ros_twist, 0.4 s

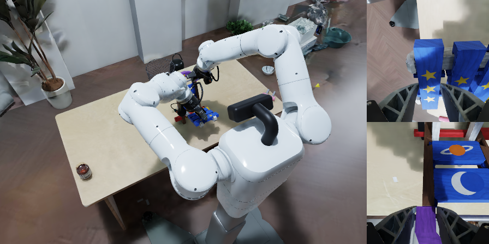R 585 -121 214, 42 3 -91, -7 100 0, 24. L 389 -72 142, -30 -49 -82, 93 4 -37, 26. Camera -277 364 1099, 56 -27 -78, -43 -90 0

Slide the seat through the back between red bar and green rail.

right_twist: {linear: {x: 0.000, y: 0.000, z: 0.000}, angular: {x: 0.00, y: 0.00, z: 0.00}}
right_gripper: {position: 0.000}
left_twist: {linear: {x: 0.021, y: 0.000, z: -0.010}, angular: {x: 0.00, y: 0.00, z: 0.00}}
left_gripper: {position: 0.000}
